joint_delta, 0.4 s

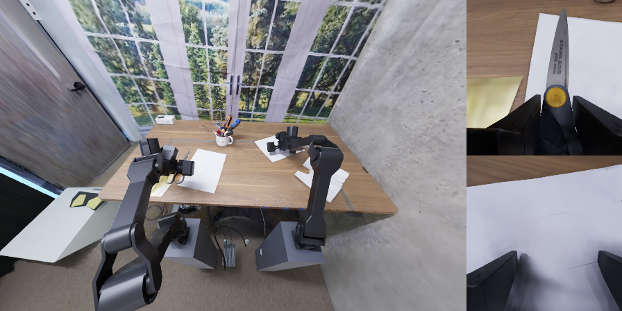R joints -4 126 78 4 -13 -12, 554 -250 16, 72 17 -67, 24 -97 1, 64. L joints 20 50 40 -39 17 19, 257 289 146, 69 -6 -72, -10 -100 0, 20. Camera -121 29 626, 68 2 -73, 3 -100 0

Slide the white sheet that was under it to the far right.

R459640738421507510501 L500500500500500500480
